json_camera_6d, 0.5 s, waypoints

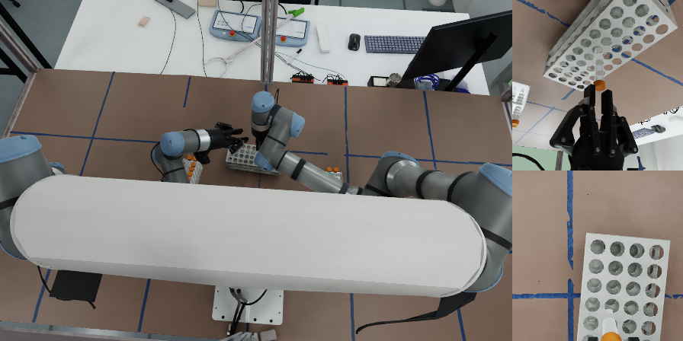R 15 -104 1425, -3 43 90, -7 90 -43, 29. L -53 -133 1294, 72 -16 67, -51 -79 35, 36. Camera 1394, 0 -42 -91
{"right": {"position": [0.015, -0.104, 1.425], "rotation": [0.997, 0.081, -0.003, -0.074, 0.899, -0.433], "gripper": 0.029}, "left": {"position": [-0.053, -0.133, 1.294], "rotation": [-0.474, 0.595, 0.649, -0.505, -0.787, 0.353], "gripper": 0.036}}

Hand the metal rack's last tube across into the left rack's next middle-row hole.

{"right": {"position": [0.014, -0.099, 1.436], "rotation": [0.997, 0.081, -0.002, -0.074, 0.899, -0.432], "gripper": 0.028}, "left": {"position": [-0.053, -0.133, 1.294], "rotation": [-0.475, 0.596, 0.647, -0.505, -0.787, 0.354], "gripper": 0.035}}
